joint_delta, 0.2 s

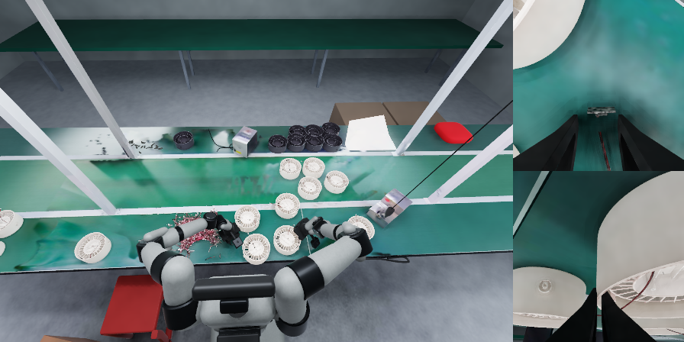R joints -71 54 -113 -80 -109 1 11, 386 -279 69, 38 32 -87, -67 74 -3, 3. L joints -43 36 -72 -91 -29 -12 -66, 351 61 15, -21 -14 -97, -56 83 0, 33. Camera -103 -40 1174, 63 -3 -78, -3 -100 1

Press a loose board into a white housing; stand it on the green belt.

R500500500500500500500497 L501512496488508521507501
